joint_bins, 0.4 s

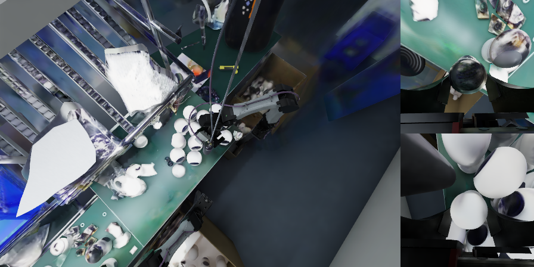R joints 49 98 67 -33 -26 -30, 201 -23 206, -7 59 -81, 99 -6 -12, 82. L joints 75 129 115 -49 22 35, 179 835 215, 46 31 -83, 57 -82 1, 81. Camera 133 155 1114, 15 -18 -97, -77 -64 0

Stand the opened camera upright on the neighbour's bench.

128 128 128 128 128 128 255 128 128 128 128 128 128 255
